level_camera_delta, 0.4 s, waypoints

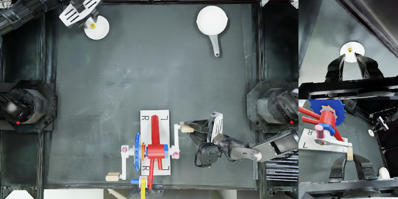R 117 689 -49, -77 58 27, -1 -43 90, 16. L -237 789 343, -1 100 1, 77 0 64, 29. Camera 832, -1 100 6, 100 1 0

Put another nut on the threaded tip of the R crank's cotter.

R501502501500500500499 L499527500500497500500
